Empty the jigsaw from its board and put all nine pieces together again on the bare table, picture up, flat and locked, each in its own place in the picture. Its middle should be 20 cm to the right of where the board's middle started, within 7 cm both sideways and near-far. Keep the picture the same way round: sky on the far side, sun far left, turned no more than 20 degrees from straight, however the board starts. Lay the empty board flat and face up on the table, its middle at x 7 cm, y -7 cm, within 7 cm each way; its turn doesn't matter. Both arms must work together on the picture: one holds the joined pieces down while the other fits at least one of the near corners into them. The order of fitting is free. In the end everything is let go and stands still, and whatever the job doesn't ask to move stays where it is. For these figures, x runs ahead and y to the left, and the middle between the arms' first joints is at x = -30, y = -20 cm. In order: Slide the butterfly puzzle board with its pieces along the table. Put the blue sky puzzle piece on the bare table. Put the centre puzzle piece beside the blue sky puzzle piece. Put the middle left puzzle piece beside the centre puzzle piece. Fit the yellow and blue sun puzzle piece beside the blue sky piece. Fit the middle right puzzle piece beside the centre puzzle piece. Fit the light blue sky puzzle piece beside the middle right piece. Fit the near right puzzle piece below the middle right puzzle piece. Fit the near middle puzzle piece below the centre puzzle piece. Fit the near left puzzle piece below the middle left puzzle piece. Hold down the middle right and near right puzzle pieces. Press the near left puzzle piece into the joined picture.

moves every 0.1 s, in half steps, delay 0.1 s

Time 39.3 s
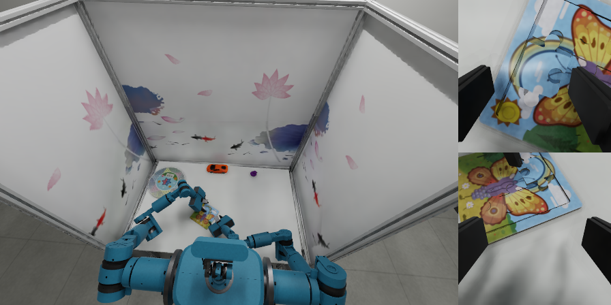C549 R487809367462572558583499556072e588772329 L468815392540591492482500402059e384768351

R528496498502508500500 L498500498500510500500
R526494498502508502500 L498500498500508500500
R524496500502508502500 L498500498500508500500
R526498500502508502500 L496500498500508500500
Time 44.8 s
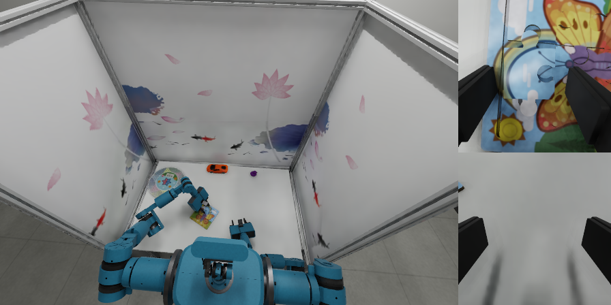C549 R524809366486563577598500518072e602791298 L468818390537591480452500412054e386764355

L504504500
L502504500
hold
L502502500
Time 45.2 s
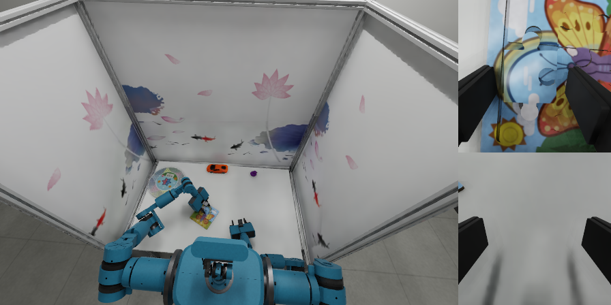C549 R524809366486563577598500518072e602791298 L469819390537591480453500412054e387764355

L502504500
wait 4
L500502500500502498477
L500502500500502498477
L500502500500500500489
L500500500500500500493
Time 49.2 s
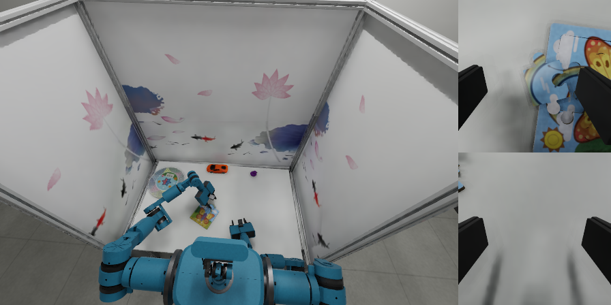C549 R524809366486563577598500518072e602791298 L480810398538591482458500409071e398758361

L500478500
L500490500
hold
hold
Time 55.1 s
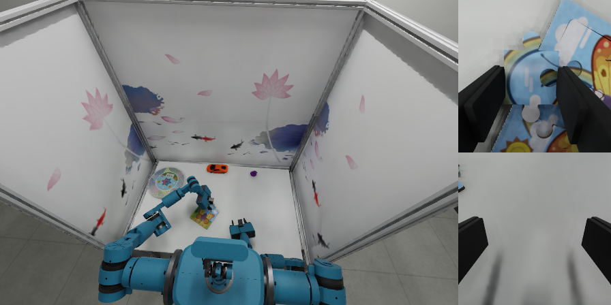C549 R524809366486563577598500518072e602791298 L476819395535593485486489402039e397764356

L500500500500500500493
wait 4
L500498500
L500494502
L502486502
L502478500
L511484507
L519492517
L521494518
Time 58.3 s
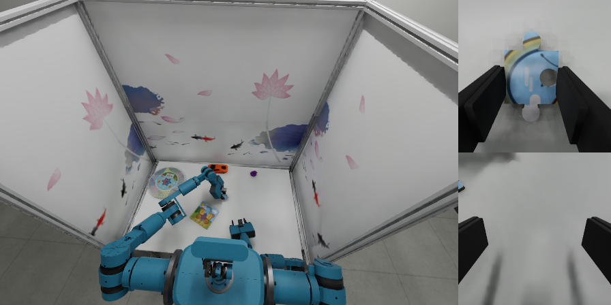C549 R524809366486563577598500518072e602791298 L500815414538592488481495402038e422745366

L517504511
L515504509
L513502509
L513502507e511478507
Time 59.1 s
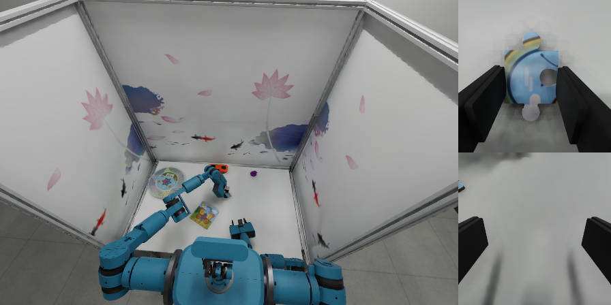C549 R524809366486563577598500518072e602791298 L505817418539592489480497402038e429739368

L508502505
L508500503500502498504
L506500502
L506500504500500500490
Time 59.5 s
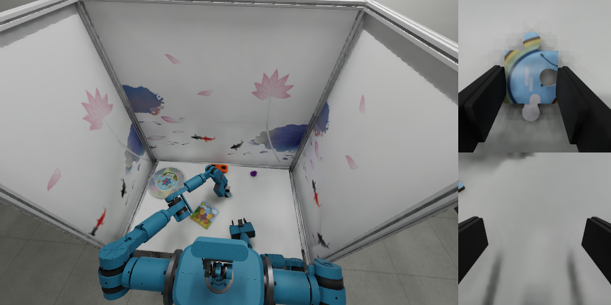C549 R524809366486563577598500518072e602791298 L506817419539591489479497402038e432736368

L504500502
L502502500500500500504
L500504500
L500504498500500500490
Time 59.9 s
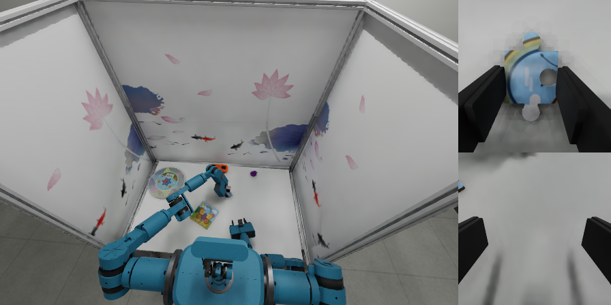C549 R524809366486563577598500518072e602791298 L507818419539591489479497402038e433735367

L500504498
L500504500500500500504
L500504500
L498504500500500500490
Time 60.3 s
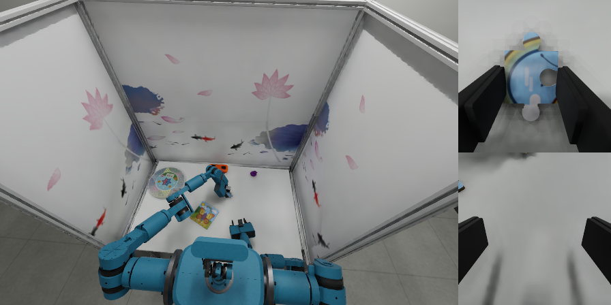C549 R524809366486563577598500518072e602791298 L507819419540591489479497402038e433736367

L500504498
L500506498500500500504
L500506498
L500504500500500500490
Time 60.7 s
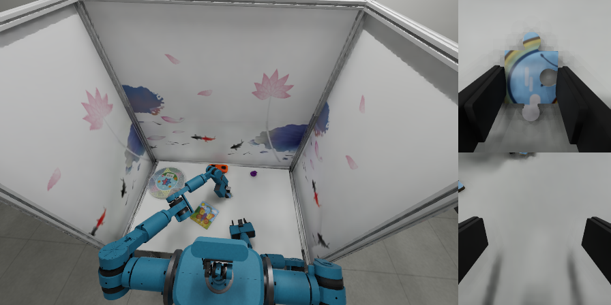C549 R524809366486563577598500518072e602791298 L507820418540591489479497402038e433736367

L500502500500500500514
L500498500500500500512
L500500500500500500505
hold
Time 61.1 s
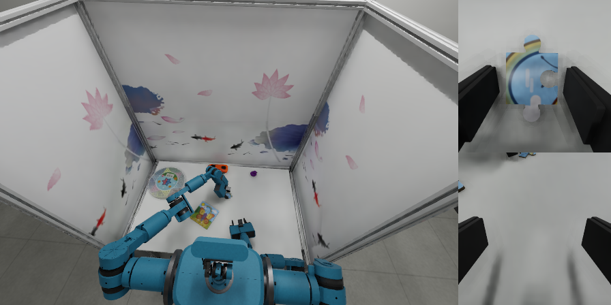C549 R524809366486563577598500518072e602791298 L507820419540591489479497402050e433736367

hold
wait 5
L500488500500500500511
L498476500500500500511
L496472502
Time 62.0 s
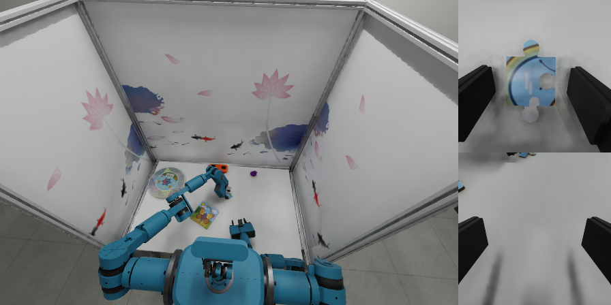C549 R524809366486563577598500518072e602791298 L507817418540591489479497402061e433736367

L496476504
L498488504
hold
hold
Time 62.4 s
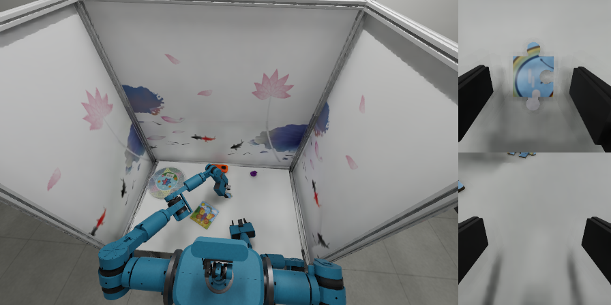C549 R524809366486563577598500518072e602791298 L507814419540591489479498402061e430737368

hold
L491500493500492500482
L481498485500484500482
L477502482500484502492
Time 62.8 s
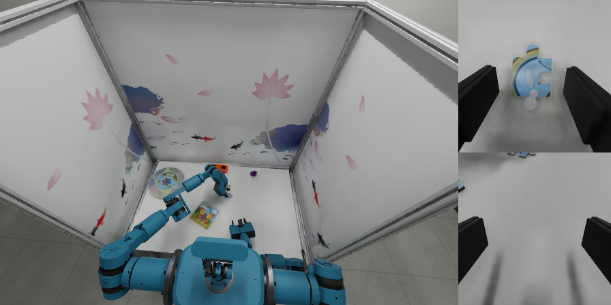C549 R524809366486563577598500518072e602791298 L505813417541591492486497401046e425740368

L477502484500486502500
L481500483500486500500
L477502484500482500500
L479500484500482502500
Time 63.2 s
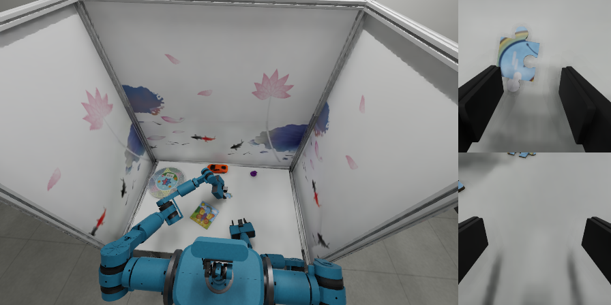C549 R524809366486563577598500518072e602791298 L501813414541591497498497400044e415749365

L479500486500486502500e480538479
L481500485500486500500e484540477
L483500481498484500500
L477502482500484502500
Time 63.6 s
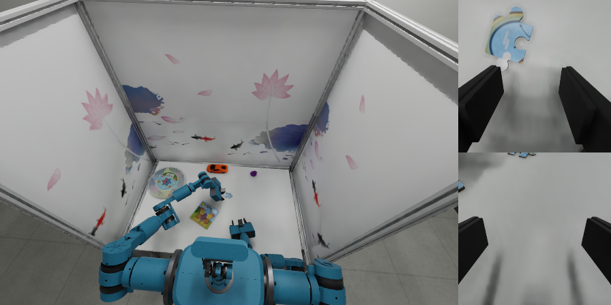C549 R524809366486563577598500518072e602791298 L496813411540592501510497401044e410756362

L481500485500486502500
L481502485500486500500
L479500486500482500500e490538471
L477502484500482502500e496540468
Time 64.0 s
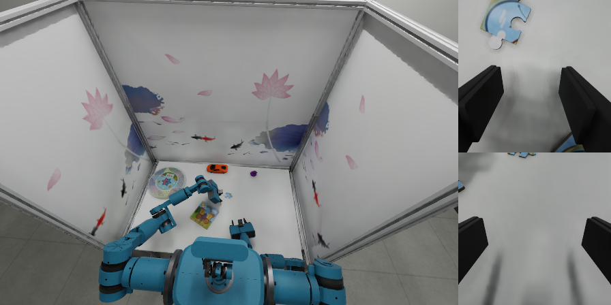C549 R524809366486563577598500518072e602791298 L490813407537592507525497403044e405763358

L485500483500486500500
L483500483500486500500
L479502484500484502500
L479502484500484502500
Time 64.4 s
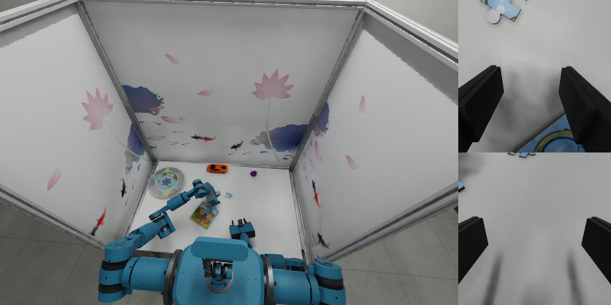C549 R524809366486563577598500518072e602791298 L487813404536593511535498406044e403768353

L481502485500486500500
L481502483500484500500e502528474
L479502484500482502500e506530469
L483500481498484500500
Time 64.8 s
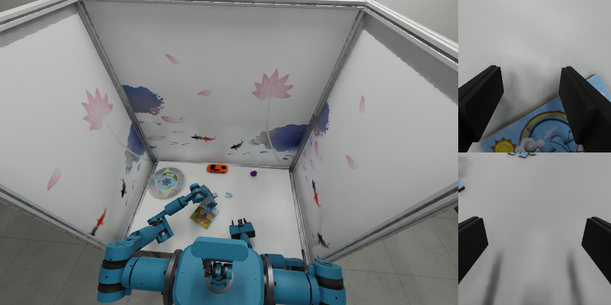C549 R524809366486563577598500518072e602791298 L482813400533593516548498412044e402773348

L483502485498486500500
L481502485500484502500
L479502484500482502500
L481502481500484500500
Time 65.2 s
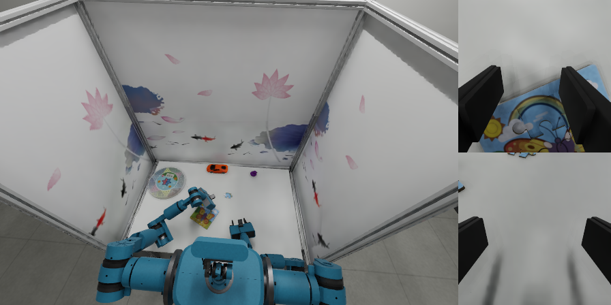C549 R524809366486563577598500518072e602791298 L478813398531593519558498418044e401777344

L483502485500486500500
L483502485500486502500e508520475
L483502485500486502500e510522473
L487502485500488500500
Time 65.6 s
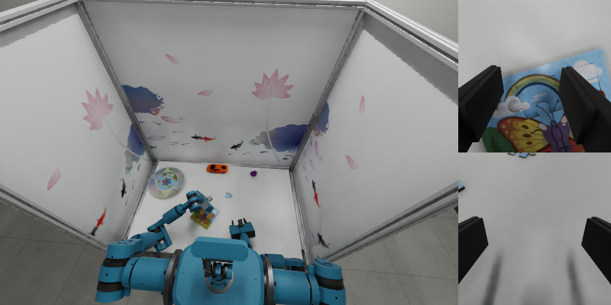C549 R524809366486563577598500518072e602791298 L474813394527594523567499426044e401781339

L485502487500488500500
L487502487500488500500
L489504489500490500500
L491504489500490500500
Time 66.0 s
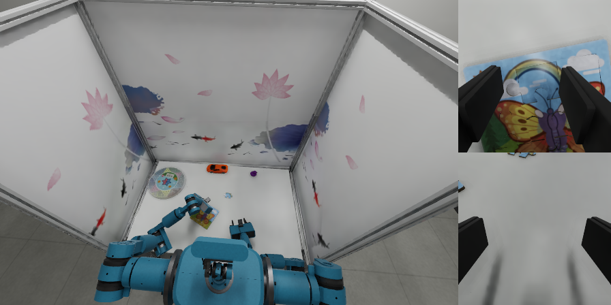C549 R524809366486563577598500518072e602791298 L471814392525593525573499431044e402784336

L493504490498492502500e515512481
L493504490498492502500e517512481
L495502492500492500500
L495502492500494500500
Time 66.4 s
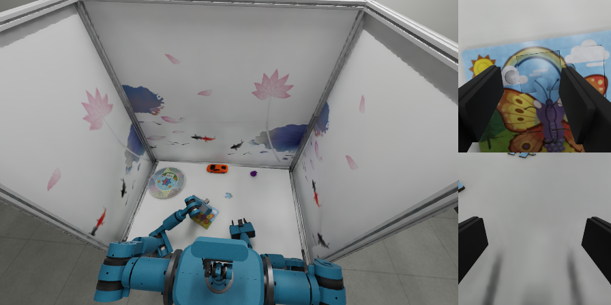C549 R524809366486563577598500518072e602791298 L469814390522594526577500436044e404785333

L495502492500494500500
L496504494
L496504494500496500500
L498500496e511508487
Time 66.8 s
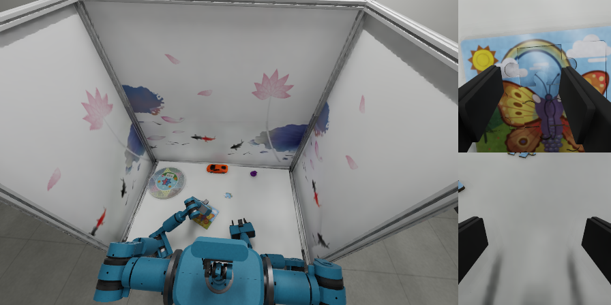C549 R524809366486563577598500518072e602791298 L468815389521594527580500439044e404787331

L502502498e513506489
L504504500
L502506500
L502504500
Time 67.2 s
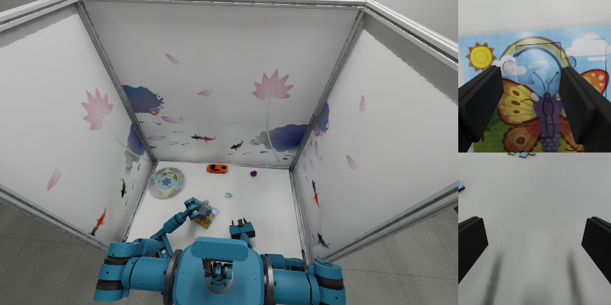C549 R524809366486563577598500518072e602791298 L469815389521594527580500440044e405787329

L502504498
L502504500
L502506500
L502504500
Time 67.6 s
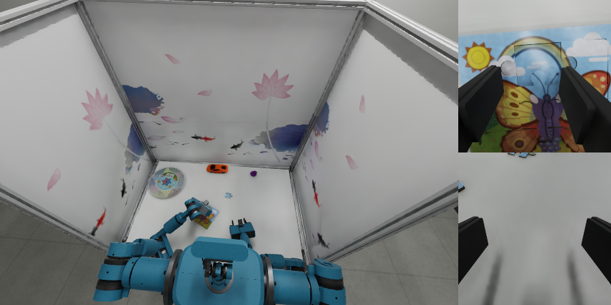C549 R524809366486563577598500518072e602791298 L469816389521594527580500440044e405788329

L502504500
L502504500
L502504498
L502504498
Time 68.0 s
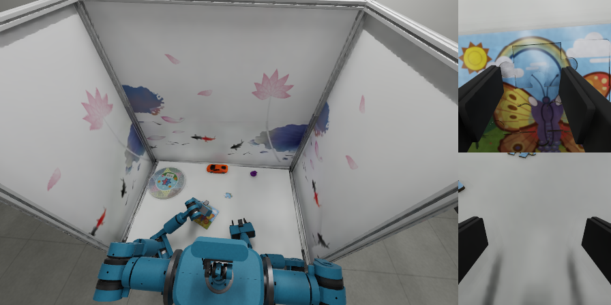C549 R524809366486563577598500518072e602791298 L469817389521594527580500440044e405788329

hold
hold
hold
hold
L502502502500500500474
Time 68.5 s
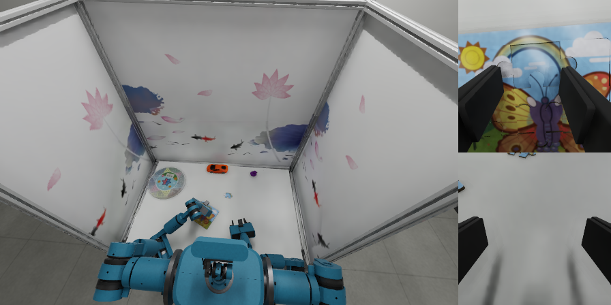C549 R524809366486563577598500518072e602791298 L469817388521594527580500440044e405788328

L504502504500500500474
L504500504500500500486
L502500504
L502502504
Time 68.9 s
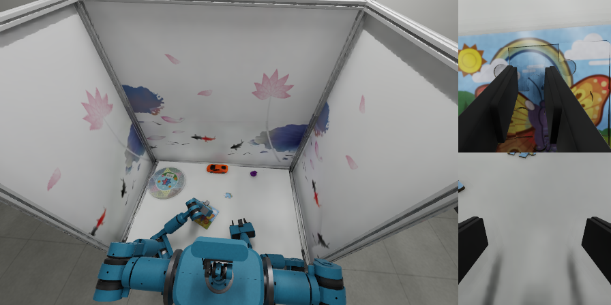C549 R524809366486563577598500518072e602791298 L470818389521594527580500440019e406788329

L502502504
L502500504
L504500504
L504502502
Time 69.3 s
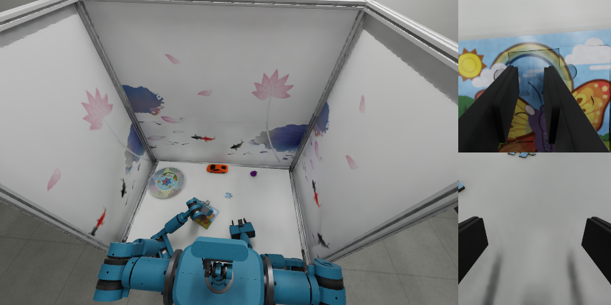C549 R524809366486563577598500518072e602791298 L471818390521594527580500440019e406788329

L502504498
L500504498
L502504498
L502504498
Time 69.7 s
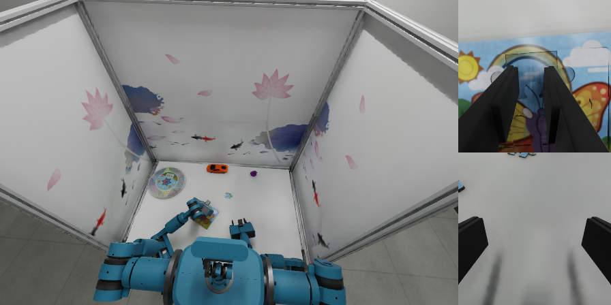C549 R524809366486563577598500518072e602791298 L471819390521594527580500440019e406788329

hold
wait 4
L498502500
L498504500
L498504500
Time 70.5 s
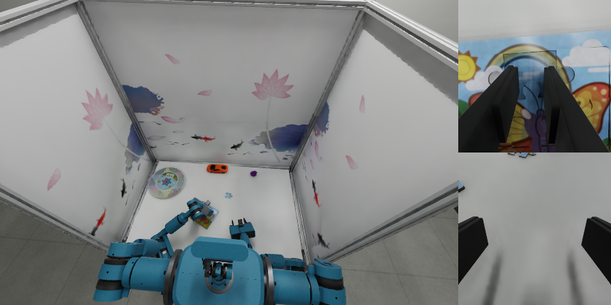C549 R524809366486563577598500518072e602791298 L471819389521594527580499440019e406788328

L498504500
hold
L498504500
hold
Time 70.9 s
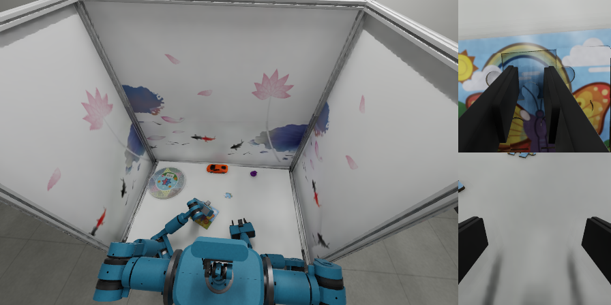C549 R524809366486563577598500518072e602791298 L471820389521594527580499440019e406788328

L498502502
L500504502
hold
hold
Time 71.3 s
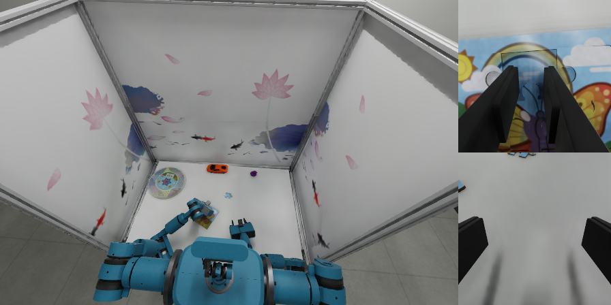C549 R524809366486563577598500518072e602791298 L472820390522594528580499440019e406788328

hold
hold
L500500498500500500487
L498500498500500500487
L498502500
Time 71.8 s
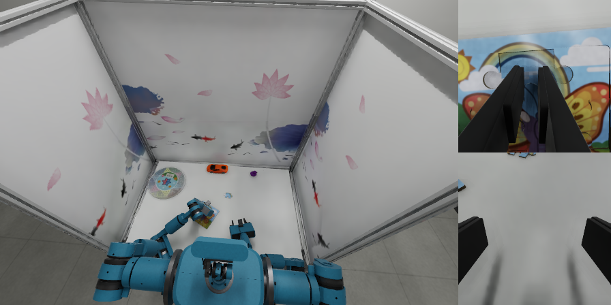C549 R524809366486563577598500518072e602791298 L472820390522594528580499440010e406788328

hold
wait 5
L502496500
L504492502
L504484502
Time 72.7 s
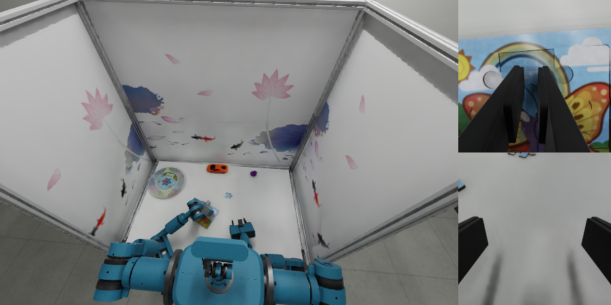C549 R524809366486563577598500518072e602791298 L471820390521594528580500440010e406788328

L502476500
L502484500
L502496500
hold
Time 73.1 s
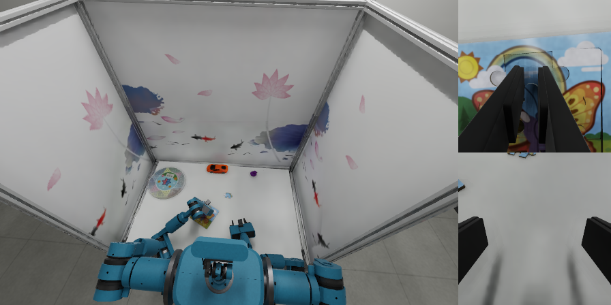C549 R524809366486563577598500518072e602791298 L471817390521594528580500440010e408787330

hold
L509496507500496500490
L517492515500494500490
L519490519500494500490
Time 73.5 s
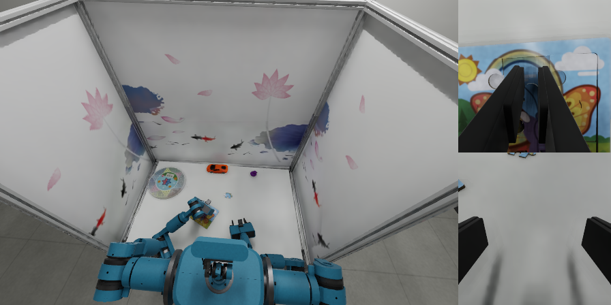C549 R524809366486563577598500518072e602791298 L474816391521594528581500441010e410786330

L519490519500494500490
L519490517500494500490
L521490516500494500490
L517492515e506486522
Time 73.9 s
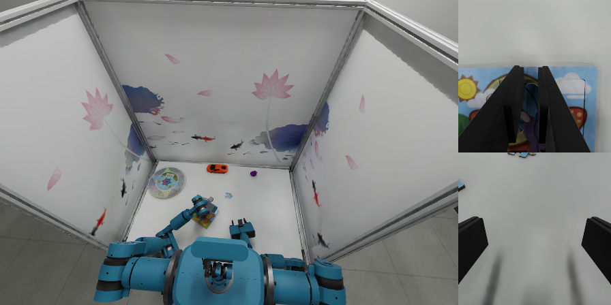C549 R524809366486563577598500518072e602791298 L478814395519594528584499446010e415784334

L517494515500496500490e502486522
L517494519502494500490
L521496516502494500490
L521496516500494500490
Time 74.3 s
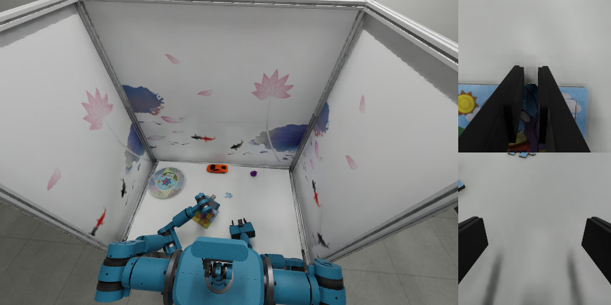C549 R524809366486563577598500518072e602791298 L482813398518594530586500449010e417781337

L523496516500494500490
L523496516500494500490e508482523
L517496513e500482524
L515496517500496500490
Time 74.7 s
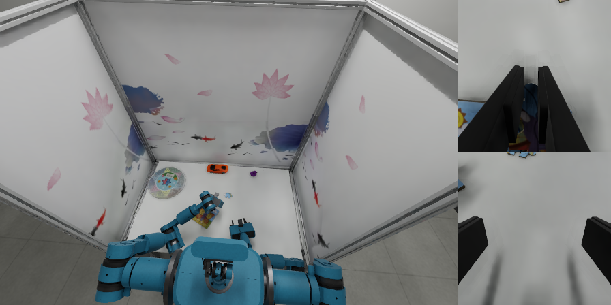C549 R524809366486563577598500518072e602791298 L486812402517594530588499453010e421778340

L521498516500494500490
L521496516500494500490
L521498516500494500490
L523498518502494500490e508478521
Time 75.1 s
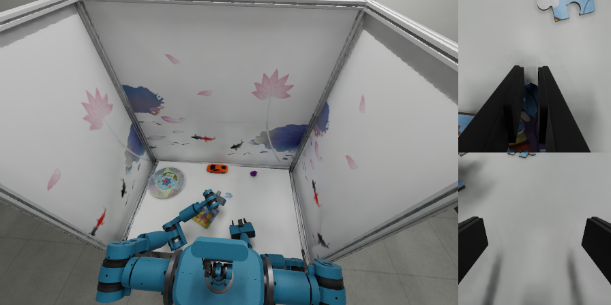C549 R524809366486563577598500518072e602791298 L491813405515594531590500457010e424775343

L521496516502494500490e506476524
L513496515
L517500515500496500490
L521500516500494500490
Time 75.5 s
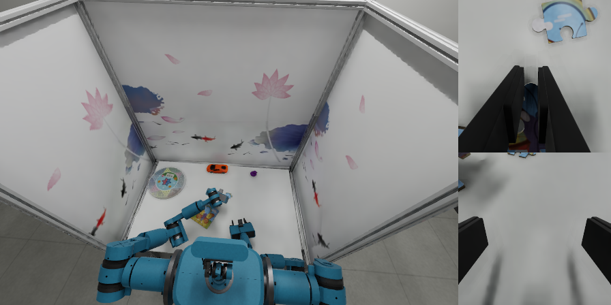C549 R524809366486563577598500518072e602791298 L495812409514594532592500461010e427771346

L523500516500494500490
L521500516500494500490e511476519
L521498516500494500490e510474521
L521498518500494500490
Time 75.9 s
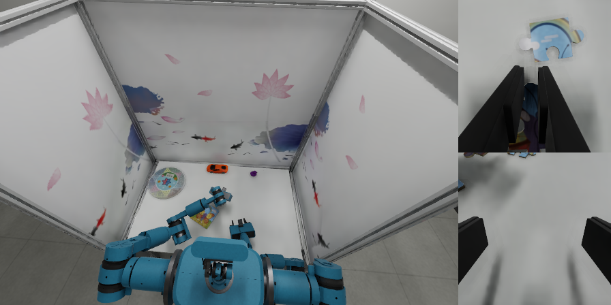C549 R524809366486563577598500518072e602791298 L499812412512594533594500465010e431767348

L519500515
L517502511500496500490
L517504511
L515504511500496500490e509480513
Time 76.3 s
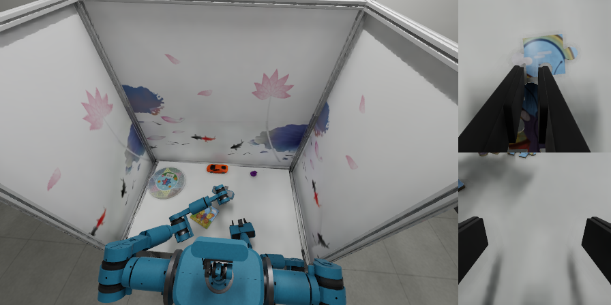C549 R524809366486563577598500518072e602791298 L503813415512594533595499468010e434763350

L513502511500494500490e507480515
L511502511
L513504509500498500490
L511504507500496500490
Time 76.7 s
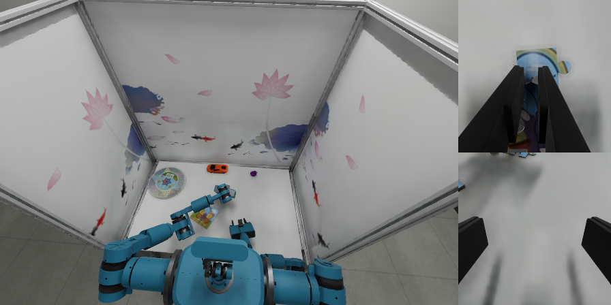C549 R524809366486563577598500518072e602791298 L506814417511594533596499471010e437760352

L509502507
L509502507500498500490
L508502505500498500504
L506502504500498500506
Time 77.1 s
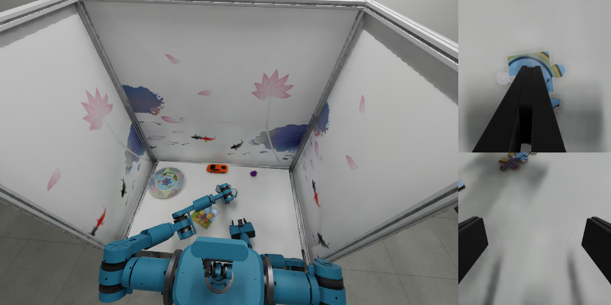C549 R524809366486563577598500518072e602791298 L508815419510594533596499473003e439758352

L506500504e501488510
L500500500
L500500500
hold
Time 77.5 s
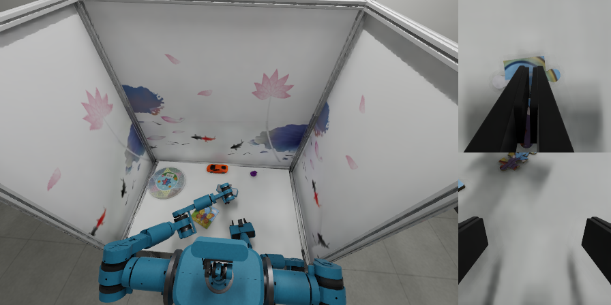C549 R524809366486563577598500518072e602791298 L509814419510594533596499474002e439757353

hold
hold
hold
L500488500500500500540
L500476500500500500540
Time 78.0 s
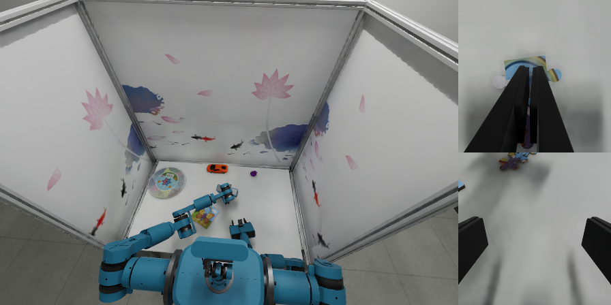C549 R524809366486563577598500518072e602791298 L508813419510594533596499474023e439757354

L500476500500500500540
L500476500500500500540
L502474500500500498525
L502478502500500498510
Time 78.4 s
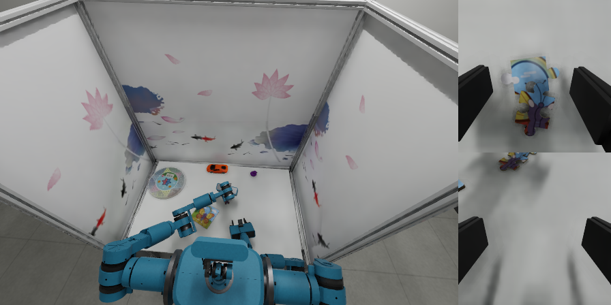C549 R524809366486563577598500518072e602791298 L509808419510594533596499474071e439755354

L500490502
hold
hold
hold
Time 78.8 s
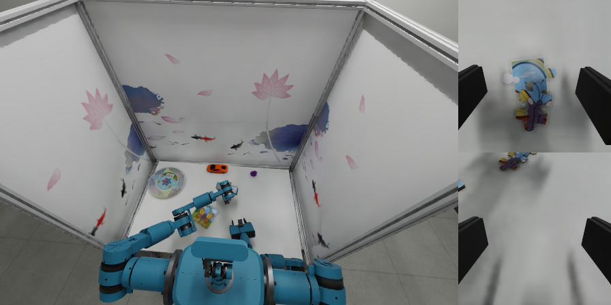C549 R524809366486563577598500518072e602791298 L508807419510594533597499474071e439755355

L498508496502506502472
L496516494502512502472
L494518496502512500484
L496516496502510500500
